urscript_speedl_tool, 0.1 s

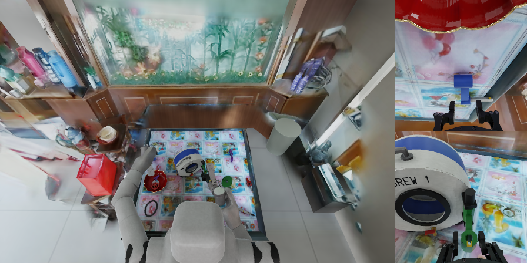R 63 1120 562, -26 50 83, 95 1 30, 33. L -338 1181 742, -8 86 50, -98 2 -18, 35. Camera 1237, 1 77 64, 100 -1 0

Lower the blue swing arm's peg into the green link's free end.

speedl(in_tool([0.000, 0.000, 0.000, 0.00, 0.00, 0.00]), a=5) # right
rq_move(136) # right
speedl(in_tool([0.012, 0.002, 0.060, -0.02, -0.05, 0.07]), a=5) # left
rq_move(148) # left
